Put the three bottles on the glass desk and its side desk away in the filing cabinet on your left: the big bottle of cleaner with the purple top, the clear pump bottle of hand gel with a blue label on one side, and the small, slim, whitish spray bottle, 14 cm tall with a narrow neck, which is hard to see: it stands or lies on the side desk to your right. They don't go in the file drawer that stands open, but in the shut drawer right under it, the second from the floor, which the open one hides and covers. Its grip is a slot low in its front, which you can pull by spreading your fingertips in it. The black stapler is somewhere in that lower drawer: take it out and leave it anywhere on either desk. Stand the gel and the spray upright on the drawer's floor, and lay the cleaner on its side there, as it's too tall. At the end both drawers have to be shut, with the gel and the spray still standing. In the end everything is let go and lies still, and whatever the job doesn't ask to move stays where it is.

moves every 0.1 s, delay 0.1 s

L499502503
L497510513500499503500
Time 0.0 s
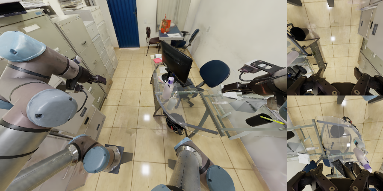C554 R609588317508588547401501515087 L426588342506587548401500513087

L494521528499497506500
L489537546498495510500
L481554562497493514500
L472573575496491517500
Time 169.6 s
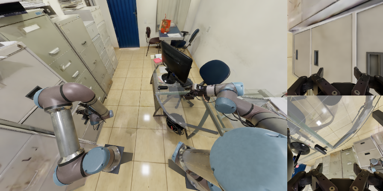C554 R574638358439564546440500420087 L306716344418558504442418503087

hold
hold
hold
hold
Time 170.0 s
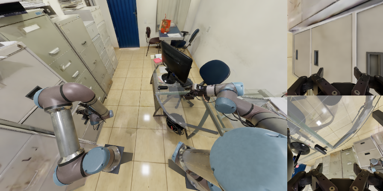C554 R574638358439564546440500420087 L306716344418558504442418503087

done
